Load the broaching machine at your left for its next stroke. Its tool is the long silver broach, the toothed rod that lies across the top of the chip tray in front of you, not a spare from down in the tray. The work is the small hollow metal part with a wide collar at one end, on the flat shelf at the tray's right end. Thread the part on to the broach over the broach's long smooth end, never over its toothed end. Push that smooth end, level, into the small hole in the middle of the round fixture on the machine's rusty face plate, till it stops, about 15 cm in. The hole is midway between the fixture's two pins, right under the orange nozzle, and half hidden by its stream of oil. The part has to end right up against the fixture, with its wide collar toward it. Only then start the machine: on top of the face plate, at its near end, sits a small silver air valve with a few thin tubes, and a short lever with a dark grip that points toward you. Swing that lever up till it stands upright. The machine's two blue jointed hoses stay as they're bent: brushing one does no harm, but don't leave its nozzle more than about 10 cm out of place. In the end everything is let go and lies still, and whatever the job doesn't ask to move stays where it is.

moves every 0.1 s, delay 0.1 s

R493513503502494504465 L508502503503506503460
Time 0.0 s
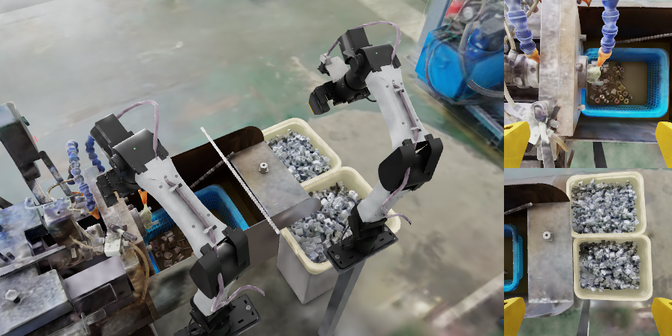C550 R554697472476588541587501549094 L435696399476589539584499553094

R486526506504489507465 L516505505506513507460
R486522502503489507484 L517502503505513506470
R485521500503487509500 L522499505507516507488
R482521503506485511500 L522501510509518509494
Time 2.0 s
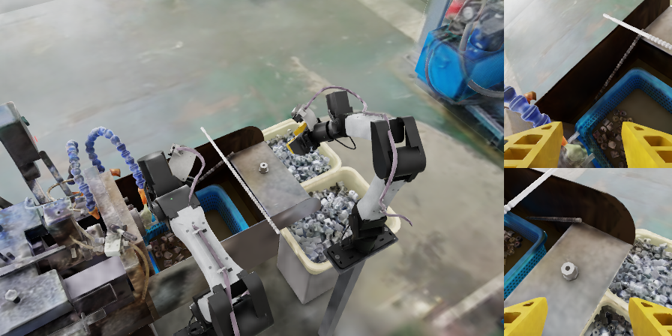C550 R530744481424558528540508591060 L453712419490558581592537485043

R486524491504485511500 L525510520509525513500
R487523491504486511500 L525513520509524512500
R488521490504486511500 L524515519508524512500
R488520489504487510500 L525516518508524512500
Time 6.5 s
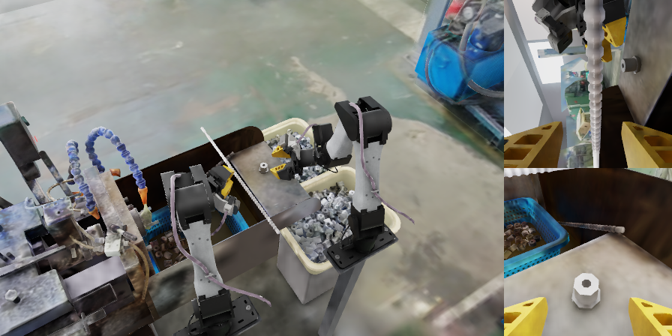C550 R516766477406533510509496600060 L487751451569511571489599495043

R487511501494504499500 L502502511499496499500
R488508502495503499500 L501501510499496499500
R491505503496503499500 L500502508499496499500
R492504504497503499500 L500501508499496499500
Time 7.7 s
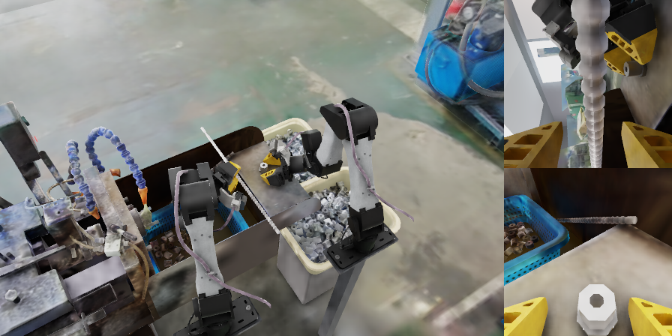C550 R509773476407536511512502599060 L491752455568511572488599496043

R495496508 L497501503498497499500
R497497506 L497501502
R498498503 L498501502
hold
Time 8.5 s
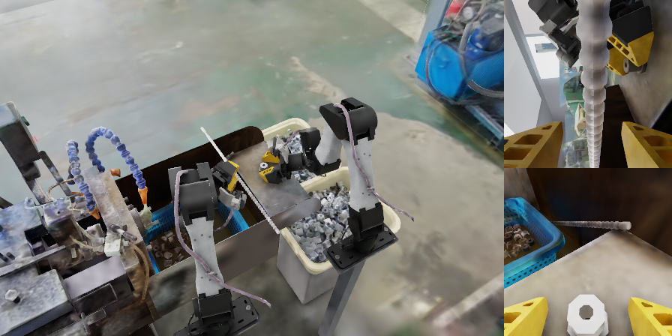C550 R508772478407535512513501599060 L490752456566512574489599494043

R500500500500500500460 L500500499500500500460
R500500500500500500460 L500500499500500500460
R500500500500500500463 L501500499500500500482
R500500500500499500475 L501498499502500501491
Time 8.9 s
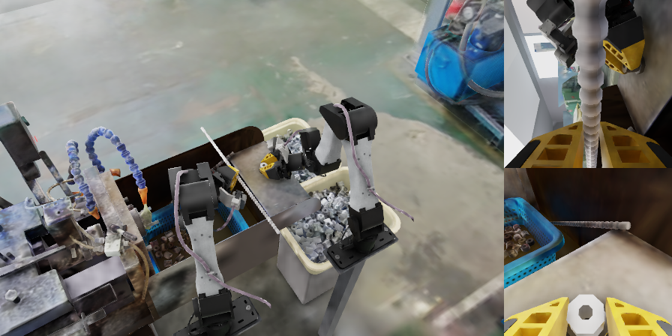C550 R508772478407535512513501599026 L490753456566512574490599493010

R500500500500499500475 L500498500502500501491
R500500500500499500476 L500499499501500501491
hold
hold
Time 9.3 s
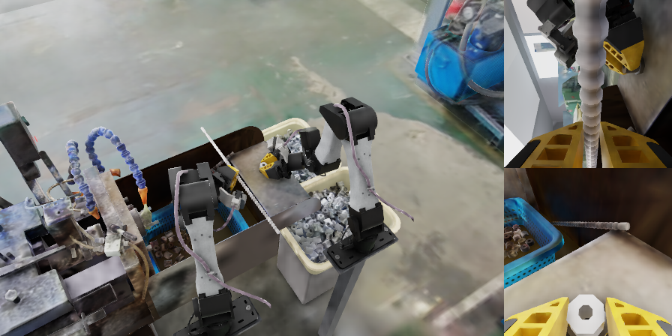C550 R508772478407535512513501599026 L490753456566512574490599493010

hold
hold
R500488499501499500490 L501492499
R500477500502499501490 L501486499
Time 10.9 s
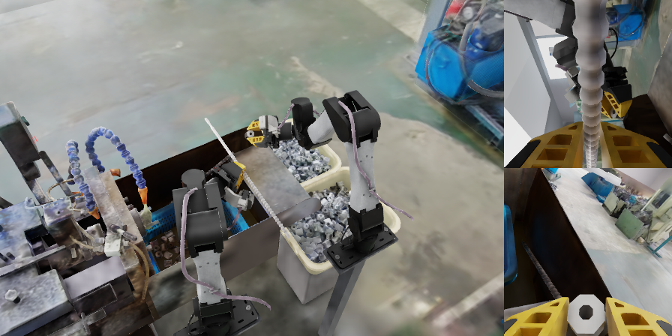C550 R496746491402518505495448585026 L496733443567506574492600500010

R482478511524491505490 L504483489500500496491
R481478510524491505490 L502486494
R479479510525491505490 L500491498
R478479509525492505490 L499494498
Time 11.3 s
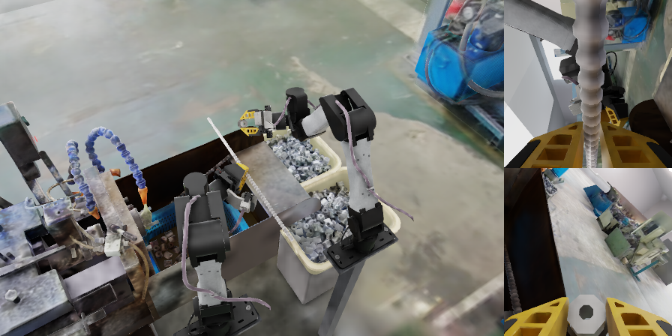C550 R491739496401512500491428569026 L497729440568503573494600501010

R476481508524492505490 L499494498
R475483507524493505490 L499494498
R472484506524493505490 L499494499
R470485504524493505490 L499496499
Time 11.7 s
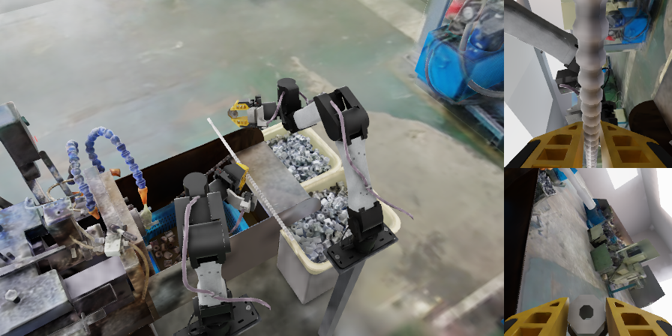C550 R483733499400507494491412547026 L498729439568503573495600501010

R466486502524494506490
R464486500524494506490
R464489498522495506490
R467490497520496505490
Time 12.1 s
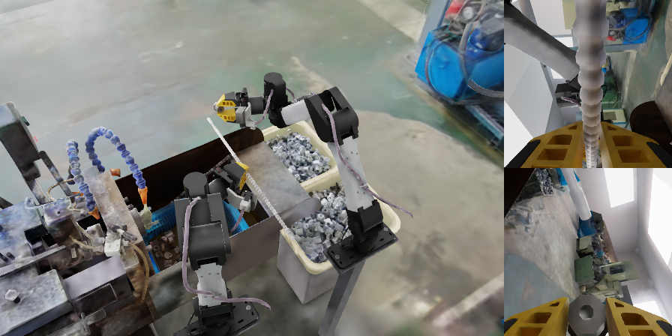C550 R473729500401504488493404527026 L498728439568503573496600500010

R472493498516498504490
R480495500512500503490
R488497497509501503490
R493498495507501502490
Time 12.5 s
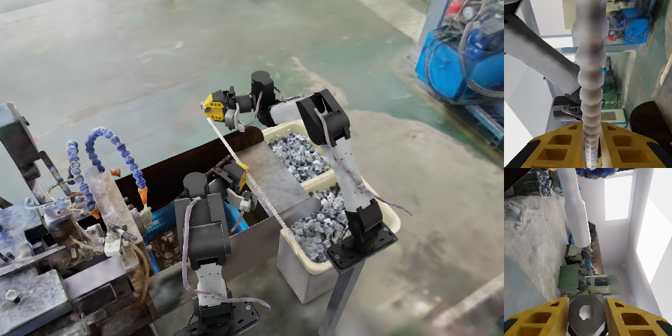C550 R463727497402502481497400508026 L498728439568503573496600500010

R495498494506502502490
R495498493505502502490
R496499492504502502490
R497499492503502501490
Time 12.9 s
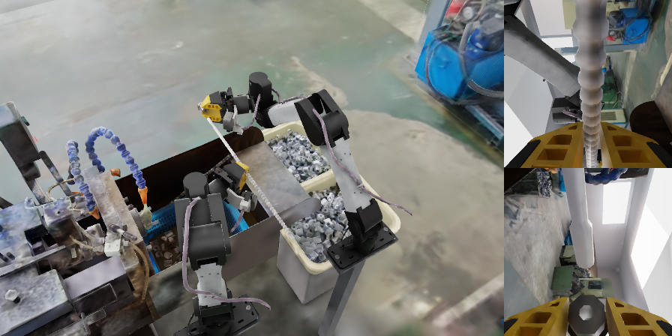C550 R462726495402501480499400502026 L498728439568503573496600500010

R498498492503503501490
R498496493503503501490
R499493496503503501490
R500490498503503502490
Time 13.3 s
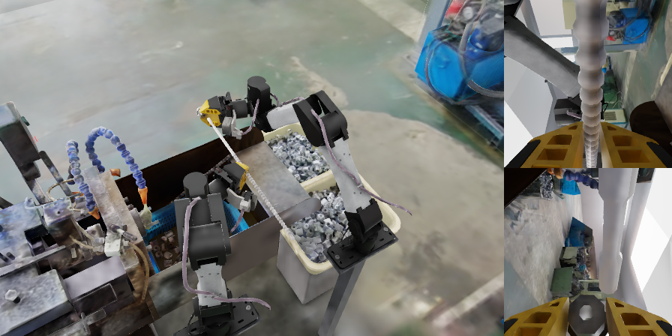C550 R461729492402501479499400500026 L498728439568503573496600500010

R501489500502503502490
R501489500502503501490
R501490500501503501490
R501490500501503501490
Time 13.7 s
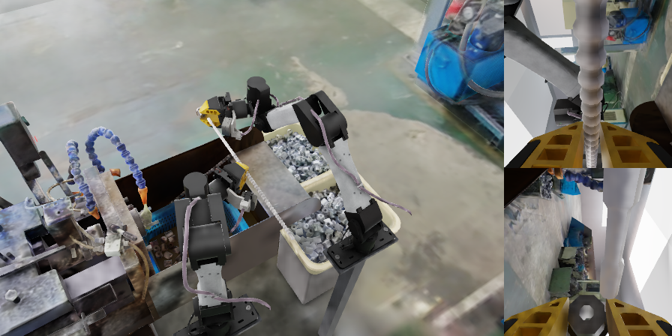C550 R461729492402501479499400499026 L498728439568503573496600500010

R501489499501503501490
R500488499501502502490
R500488499
R500493500
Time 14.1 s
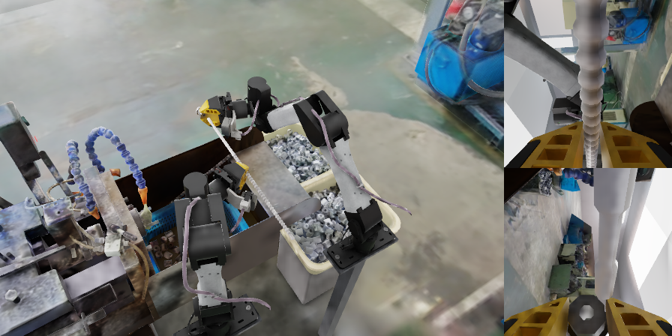C550 R461728492402501481499400499026 L498728439568503573496600500010

hold
hold
hold
hold
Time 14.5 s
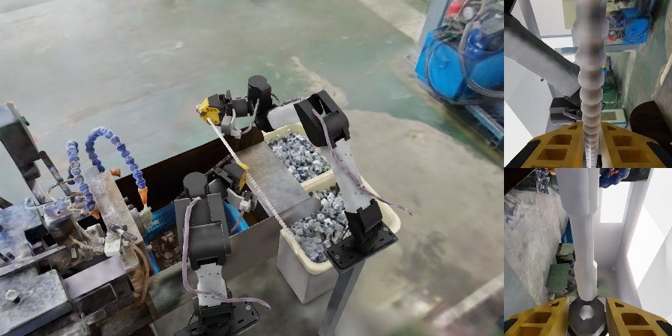C550 R461726492402500481500400498026 L498728439568503573496600500010

hold
R502501496
R504501493501501500490
R505500491
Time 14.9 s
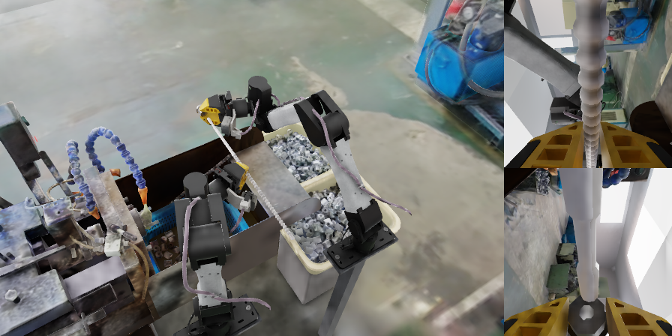C550 R461727491402500481500400499026 L498728439568503573496600500010

R503496494
R503495495503500501490
R503496494503500501490
R504498493503500501490
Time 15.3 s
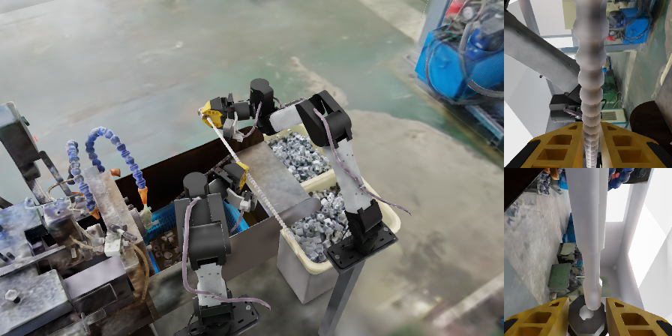C550 R462727489402500482500400499026 L498728439568503573496600500010

R504498493503500501490
R502497495
R501497497
R500497499
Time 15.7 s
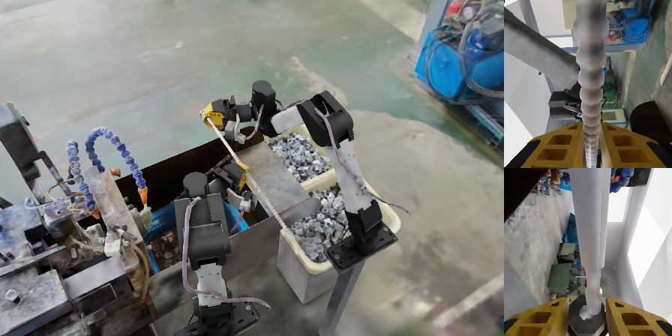C550 R464727487402500482500400499026 L498728439568503573496600500010

R500497499
R500498499
R500498499
hold
hold
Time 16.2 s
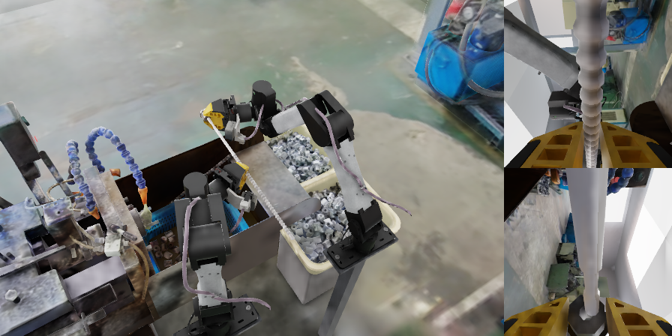C550 R464726487402500482501400498026 L498728439568503573496600500010

hold
hold
hold
hold
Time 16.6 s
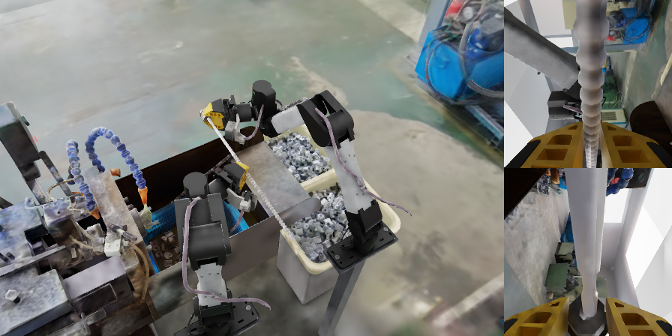C550 R464726487402500482501400496026 L498728439568503573496600500010

R500498499
R500497498
R500497498
hold
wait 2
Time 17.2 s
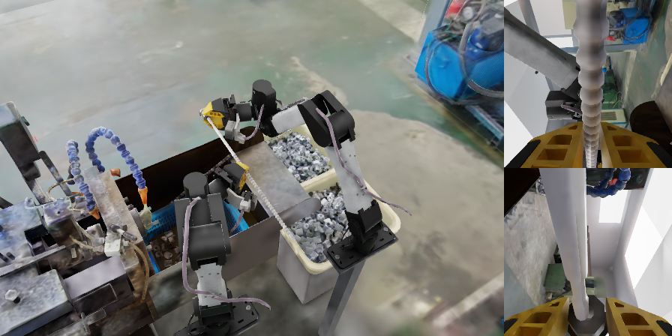C550 R464725486402499482501400496026 L498728439568503573496600500010

hold
R500502500
R501503500
R501503500
R501502501
hold
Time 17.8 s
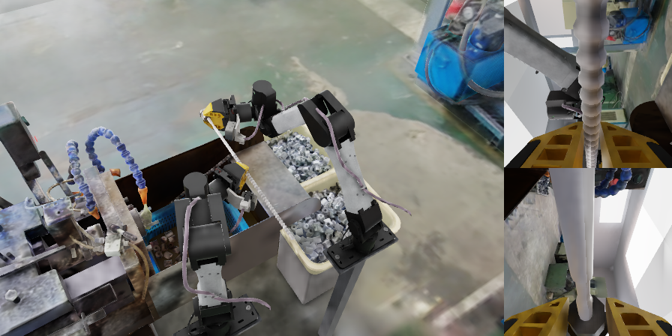C550 R464726486402500482501400496026 L498728439568503573496600500010

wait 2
R501501501
R502501500
R502501499
R502501499
hold
R502499500
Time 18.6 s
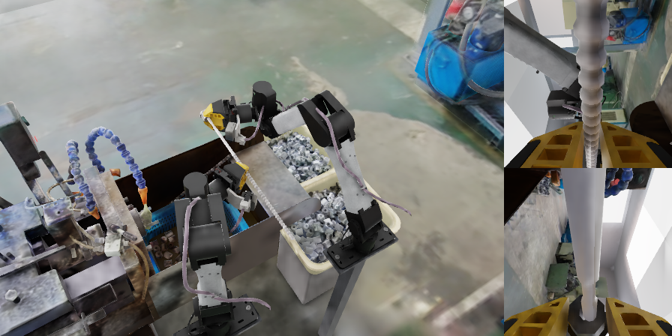C550 R464726486402500482501400497026 L498728439568503573496600500010

R501499500
R501499500
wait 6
R501498500501500501490
R501496501
R500497501
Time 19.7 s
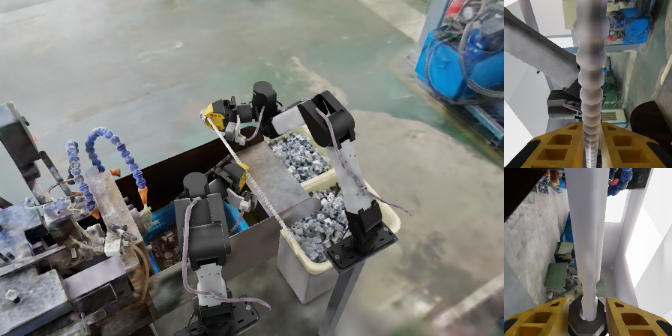C550 R464726486402499482501400496026 L498728439568503573496600501010

R500498500
hold
hold
hold
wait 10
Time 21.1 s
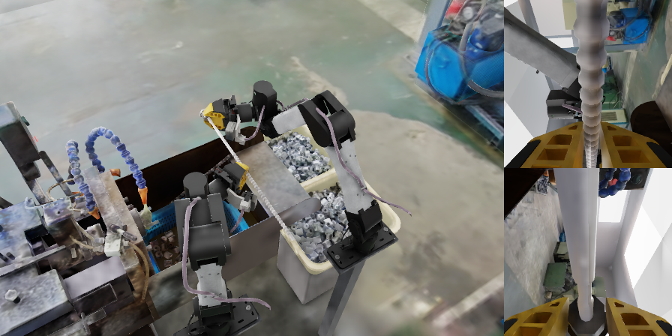C550 R464725486402499482502400495026 L498728439568503573496600501010

hold
R500501501
R500501502500501500490
R500500502
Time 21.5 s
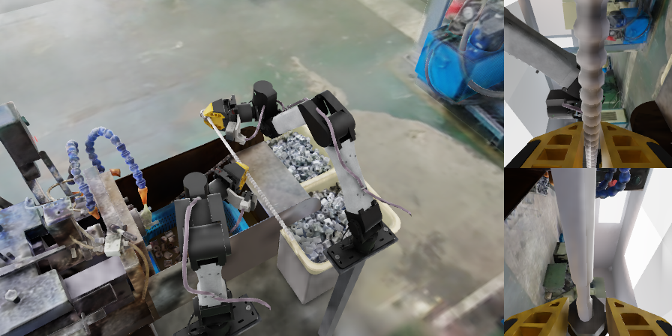C550 R464725486402499482502400495026 L498728439568503573496600501010

R500501502
R500500502
R500500502
hold
hold
R500501501 L500500501
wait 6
R500502501
R501503501
R501503501
R501503501
R501503501
R501503501
R501503501
R501503501
R501503501
R501504501
R501503501
R501504501
R501504501
R501504501
R501504500
R500503500
R500503500
R500503500
R500503500
R500503500
R500503500
R500503500
R500503500
R500503500
R500502500
R500502500
hold
R500502499
R501502499
R501501498
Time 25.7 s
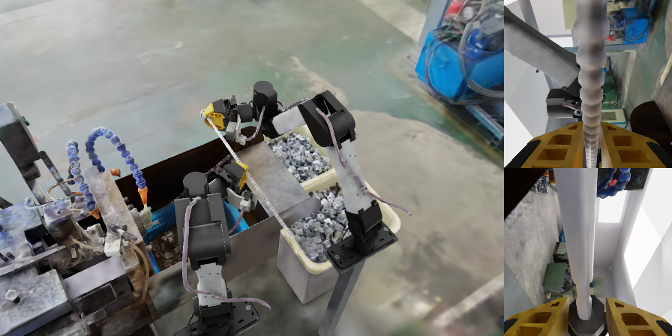C550 R465725486402499482502400495026 L498728439568503573496600500010

R501501498
R501500498
R500499497
R500499497
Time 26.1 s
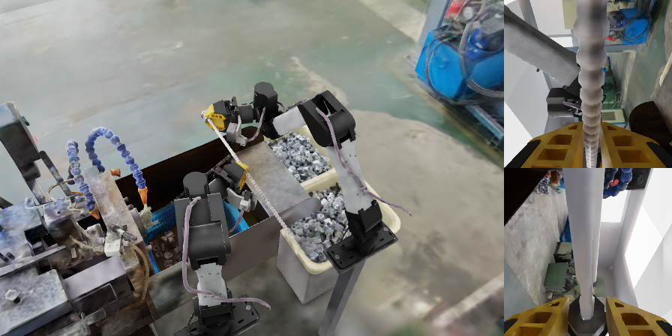C550 R465726486402499482502400496026 L498728439568503573496600500010

R500498498
R500498498
R500497498
R500497498
R500498498
R500497498
R500498498
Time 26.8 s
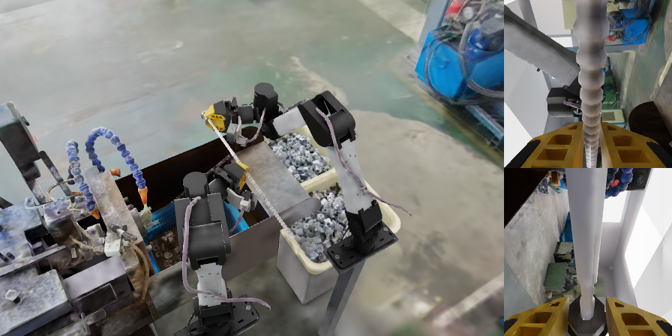C550 R465727485402499482502400496026 L498728439568503573496600499010

R500498499
R500497499
R500497499
R499497499
R500497499
R499497499
R500498499
R500497499
R500497499
R500498499
R500498499
R500498499
R500498499
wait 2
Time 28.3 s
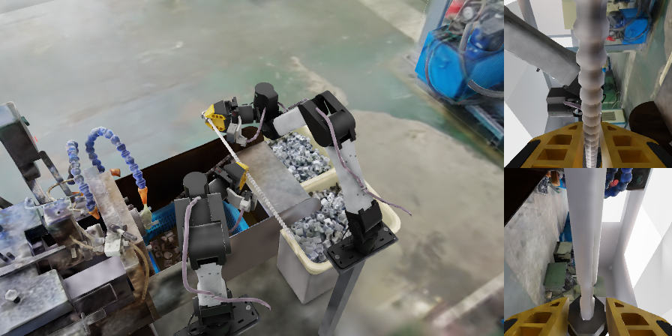C550 R465726485402499482502400495026 L498728439568503573496600500010

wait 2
R500499498
R500499496
R501499494
R502500493
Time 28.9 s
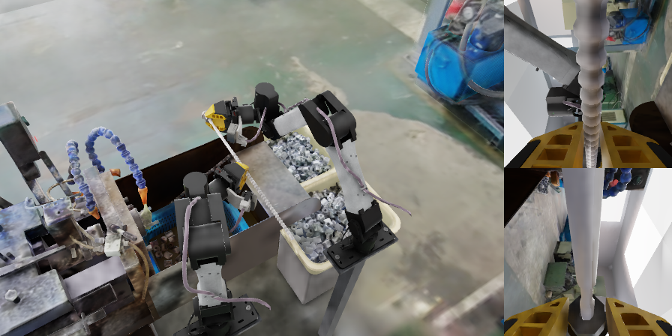C550 R466726485401499483502400496026 L498728439568503573496600500010

R502500495
R501500494
R501500493
R501500492
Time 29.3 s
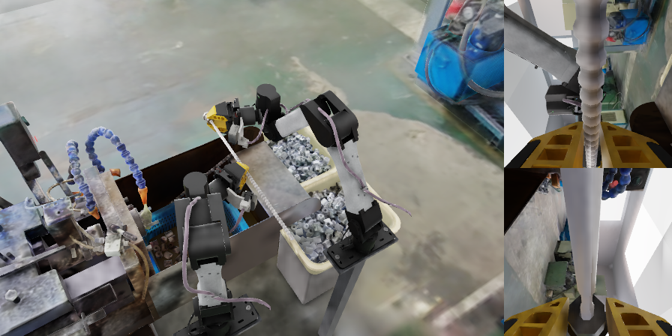C550 R467726484401499484501400496026 L498728439568503573496600500010

R502500492
R502500491
R502499492
R502499491
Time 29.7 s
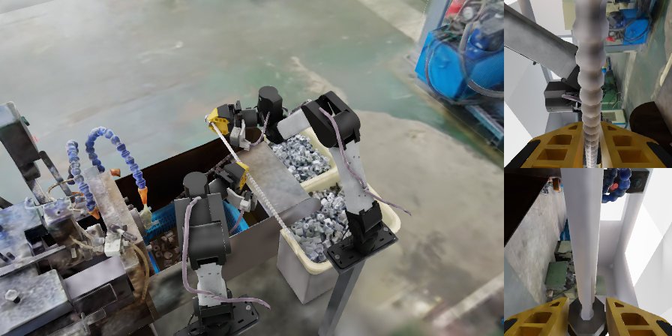C550 R468726482401499484501400496026 L498728439568503573496600500010

R502499491
R502499492
R501499492
R502499491
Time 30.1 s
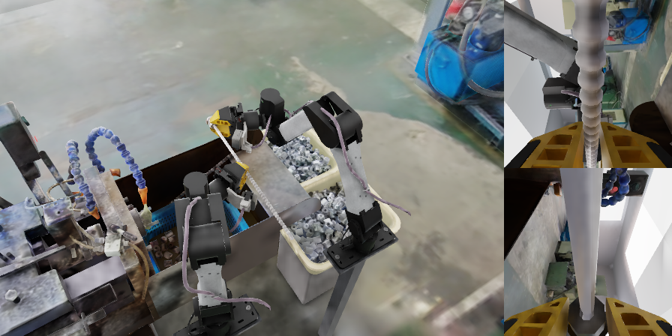C550 R470726479401499484501400496026 L498728439568503573496600500010

R502499492
R502499492
R502500491
R501500491
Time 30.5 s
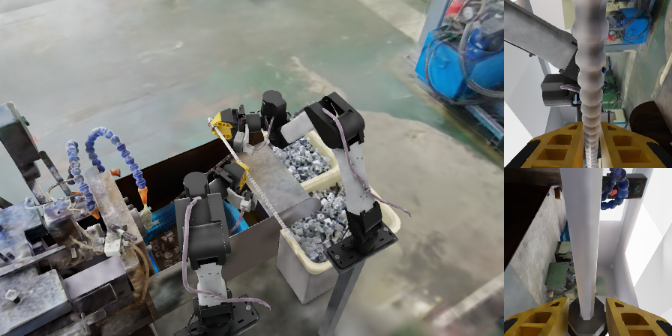C550 R471726477401499484501400496026 L498728439568503573496600500010

R501500491
R501500491
R501500491
R501500491
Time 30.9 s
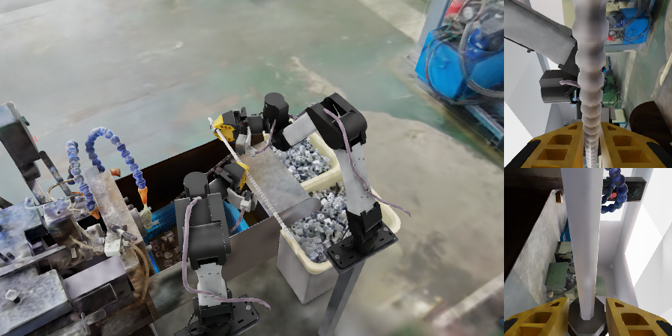C550 R472726474401499484501400496026 L498728439568503573496600500010

R501500491
R501500491
R500500493
R498500495
